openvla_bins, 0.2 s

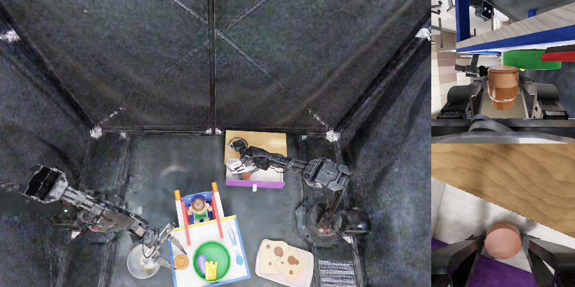R 139 141 1289, 1 45 89, 93 -32 15, 43. L -126 405 974, 79 61 -6, 58 -73 36, 51. Camera 1260, 0 -43 -90

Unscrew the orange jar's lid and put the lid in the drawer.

128 129 129 128 128 128 9 129 132 136 128 128 128 41
